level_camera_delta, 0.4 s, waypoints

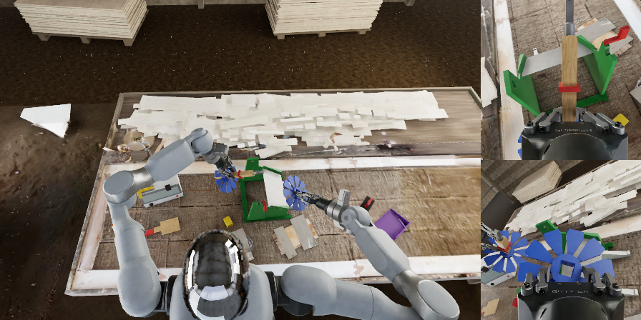R 283 1124 557, -55 54 64, 80 55 22, 54. L -11 1150 659, 47 88 -1, -21 10 -97, 22. Camera 1412, 1 84 55, 100 -2 0

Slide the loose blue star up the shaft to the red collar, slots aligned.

R386410546506506530459 L499500501500500500478
